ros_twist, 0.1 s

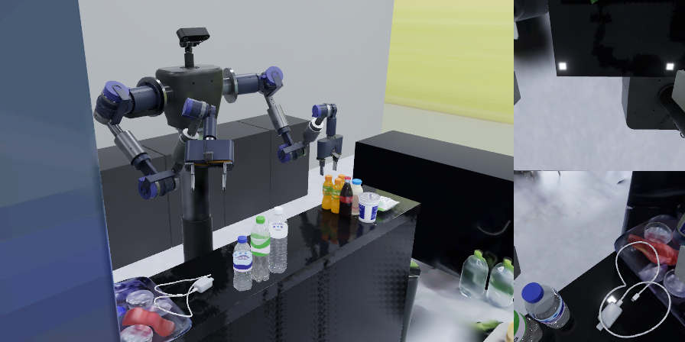R 661 -427 346, 64 -53 -56, -63 -77 0, 89. L 411 480 108, -2 1 -100, 0 -100 -1, 90. Camera 1740 -1193 875, -70 63 -34, 67 74 0

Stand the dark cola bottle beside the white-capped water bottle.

right_twist: {linear: {x: -0.048, y: -0.067, z: 0.026}, angular: {x: 0.00, y: 0.00, z: 0.00}}
right_gripper: {position: 0.090}
left_twist: {linear: {x: 0.000, y: 0.000, z: 0.000}, angular: {x: 0.00, y: 0.00, z: 0.00}}
left_gripper: {position: 0.089}
